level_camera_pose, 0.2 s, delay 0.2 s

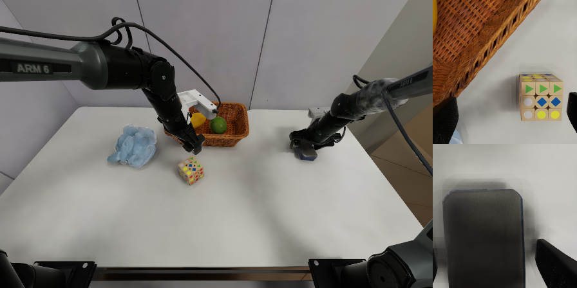R 337 462 401, 0 97 26, 100 0 0, 83. L -79 353 326, 13 97 21, 66 7 -75, 99. Camera 483, 2 75 66, 100 -2 0
R584615350500597526600500500083 L480588332513597521566507425099

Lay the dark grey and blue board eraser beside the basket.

R584615350500597526600500500027 L479596318519597517566500425100
